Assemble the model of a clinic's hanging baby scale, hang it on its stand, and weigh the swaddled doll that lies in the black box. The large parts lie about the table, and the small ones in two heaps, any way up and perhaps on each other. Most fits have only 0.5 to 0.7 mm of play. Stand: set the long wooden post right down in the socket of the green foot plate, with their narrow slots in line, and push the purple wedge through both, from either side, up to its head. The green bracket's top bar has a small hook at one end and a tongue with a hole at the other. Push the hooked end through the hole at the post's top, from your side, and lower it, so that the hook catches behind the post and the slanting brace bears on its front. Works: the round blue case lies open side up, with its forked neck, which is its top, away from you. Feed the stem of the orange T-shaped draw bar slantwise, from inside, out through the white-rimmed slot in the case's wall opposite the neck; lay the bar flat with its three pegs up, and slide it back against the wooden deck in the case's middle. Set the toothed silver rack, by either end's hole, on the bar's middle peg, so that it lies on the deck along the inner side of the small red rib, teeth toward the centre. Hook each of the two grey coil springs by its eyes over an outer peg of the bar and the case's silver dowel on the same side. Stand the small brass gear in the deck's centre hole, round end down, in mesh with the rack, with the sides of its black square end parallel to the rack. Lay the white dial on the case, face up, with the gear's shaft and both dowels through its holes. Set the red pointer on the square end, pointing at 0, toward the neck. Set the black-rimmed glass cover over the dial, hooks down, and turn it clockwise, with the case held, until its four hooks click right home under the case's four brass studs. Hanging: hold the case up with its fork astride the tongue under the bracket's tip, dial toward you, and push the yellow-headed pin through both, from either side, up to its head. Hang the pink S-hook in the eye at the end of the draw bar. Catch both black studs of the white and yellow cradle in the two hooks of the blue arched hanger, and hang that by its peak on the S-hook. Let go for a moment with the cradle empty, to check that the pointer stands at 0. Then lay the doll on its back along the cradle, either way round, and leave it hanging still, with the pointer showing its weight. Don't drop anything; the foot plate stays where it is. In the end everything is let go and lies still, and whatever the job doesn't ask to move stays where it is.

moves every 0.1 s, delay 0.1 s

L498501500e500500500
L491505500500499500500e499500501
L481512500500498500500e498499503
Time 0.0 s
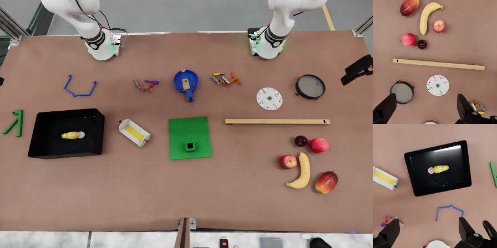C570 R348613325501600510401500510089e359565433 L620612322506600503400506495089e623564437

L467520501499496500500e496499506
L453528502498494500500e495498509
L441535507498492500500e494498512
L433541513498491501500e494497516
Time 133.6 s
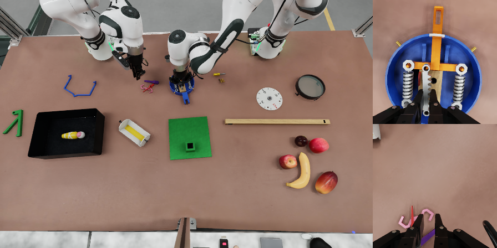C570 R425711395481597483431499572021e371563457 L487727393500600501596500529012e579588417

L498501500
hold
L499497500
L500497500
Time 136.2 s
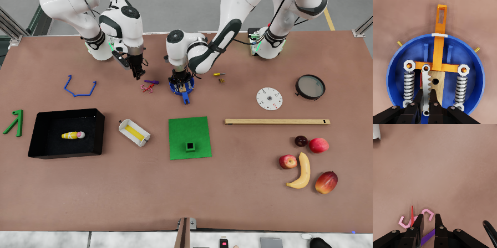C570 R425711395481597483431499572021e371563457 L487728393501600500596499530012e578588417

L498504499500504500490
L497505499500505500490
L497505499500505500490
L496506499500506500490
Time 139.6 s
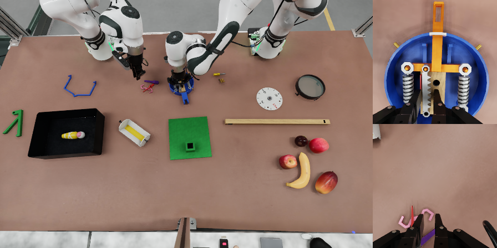C570 R425711395481597483431499572021e371563457 L485729392500600499597500523022e577590416

L509469502499498498500
L525459506496495496500
L541452510495491494500
L564453518492487492500
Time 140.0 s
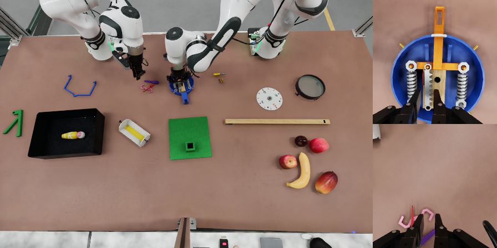C570 R425711395481597483431499572021e371563457 L486724393500600497597500524022e579586419

L582456524490484492500
L598465529489483492500
L607473531488482492500
L610482531486482493500
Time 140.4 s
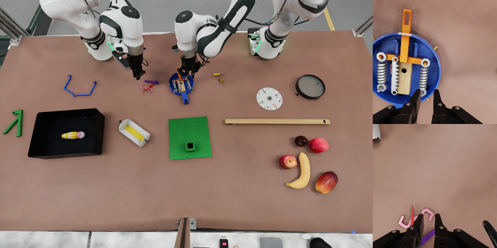C570 R425711395481597483431499572021e371563457 L505715399508599490593496537022e590575430

L608489530485483494500
L600498527485483495500
L593504525485484496500
L575508519486486498500
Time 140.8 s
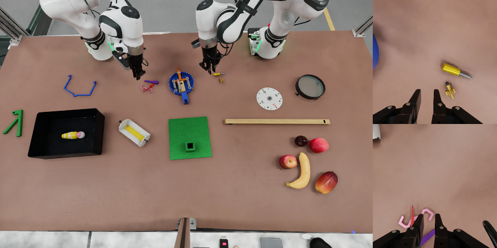C570 R425711395481597483431499572021e371563457 L536716408519596480585494552022e602566443

L559511514487488499500
L537508507491491500500
L520505502493493501500
L507499498496496502500
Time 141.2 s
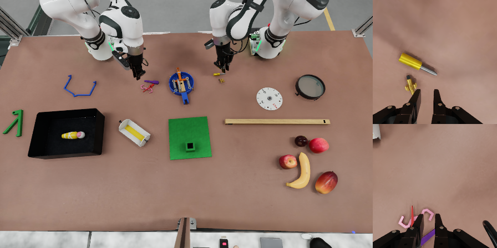C570 R425711395481597483431499572021e371563457 L554721413525593473579497562022e607564449

L500496496497497502500
L498494496498498502500
L498494496498498501500
L498494496498498501500
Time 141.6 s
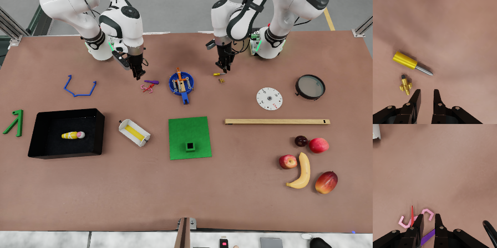C570 R425711395481597483431499572021e371563457 L556722413525593472578498563022e607564449

L498494496498498501500
L498494496498498501500
L498494496
L498494496
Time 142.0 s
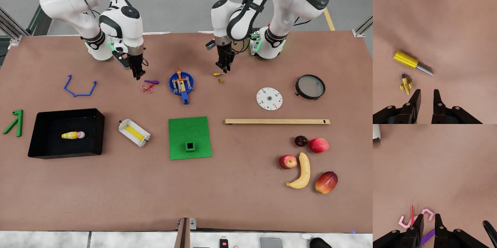C570 R425711395481597483431499572021e371563457 L555722413525593472577499564022e607564449

L498495498
L499497499
hold
hold
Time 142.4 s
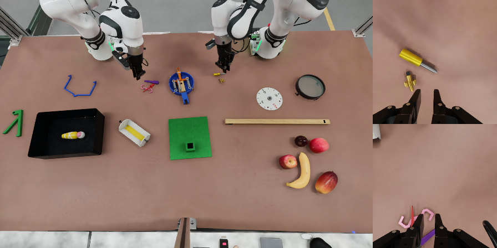C570 R425711395481597483431499572021e371563457 L555720412524593471577501564022e608564450

L502501501
hold
hold
hold
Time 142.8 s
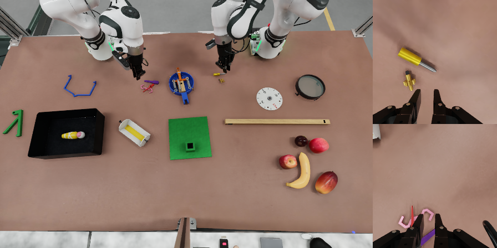C570 R425711395481597483431499572021e371563457 L555720412524592470577500564022e608564450

hold
L497504498500498500515
L494507494501496500515
L488514486502491500513
L481521480503486500500
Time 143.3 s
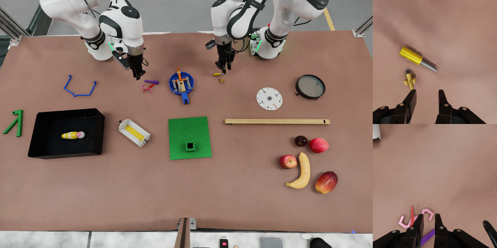C570 R425711395481597483431499572021e371563457 L555720411525592470575501566037e607564449

L480530477504485500500
L481538477504486500500
L489541482504490499500
L495540487504494499500
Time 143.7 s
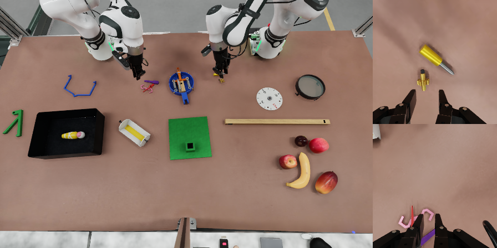C570 R425711395481597483431499572021e371563457 L550723405527593474566502575037e602566442

L498533493504497499500
L498525496503499500500
L497517498
L496513498
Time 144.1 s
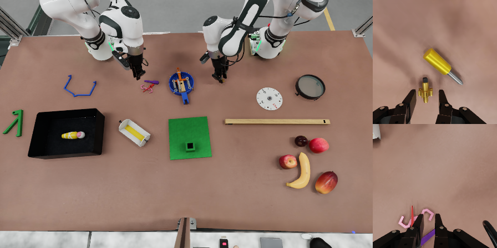C570 R425711395481597483431499572021e371563457 L551730403530592477563499578037e595570434

L496511498
L496510499
L496510499
L497510499
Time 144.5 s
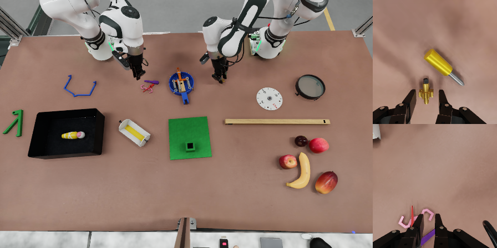C570 R425711395481597483431499572021e371563457 L551731403530592477563499578037e595570434

L497510499
L498510500
L498508500
L498505501
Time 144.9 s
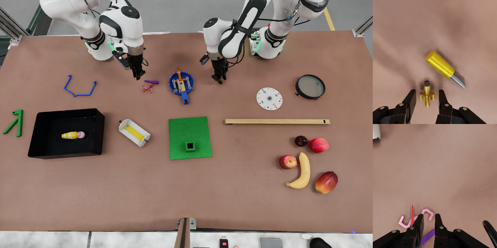C570 R425711395481597483431499572021e371563457 L550732402529593478563499578037e594571433

L498502501
hold
hold
hold
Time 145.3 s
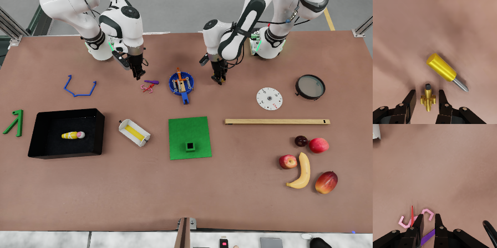C570 R425711395481597483431499572021e371563457 L550734402529593478563499578037e594572431

L500499501500500500463
L500499501500500500463
L501499500500499500466
L503500501500499500478
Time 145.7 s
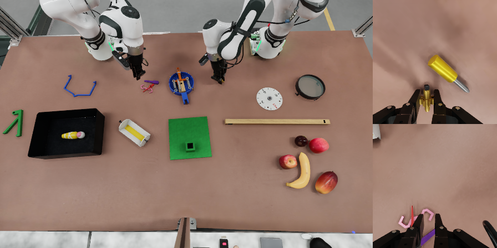C570 R425711395481597483431499572021e371563457 L549733402528593478563499578023e594572431

L503500501500499500478
L503500501500500500478
L503500501
L503500501
L503500501
L503500501
L503500501
L503500501
L503500501
L503500501
L503500501
L503500501
L503500501
L503500501
L503500501
L503500501
L503498501
L503496501
L502490500
L500484499501500501490
L492475491504500504490
